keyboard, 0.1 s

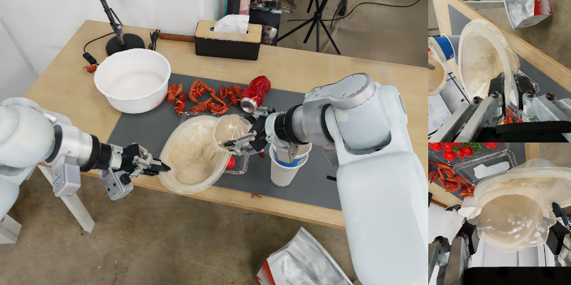R 35 528 411, -63 66 41, -51 6 -86, 67. L -106 596 359, 68 70 23, -69 71 -14, 9. Camera 749, 0 81 59, 100 0 0

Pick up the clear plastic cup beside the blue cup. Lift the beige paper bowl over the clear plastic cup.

R> a7 f6 s7 k2 q1 l1 x22 L> d7 f3 e1 x9
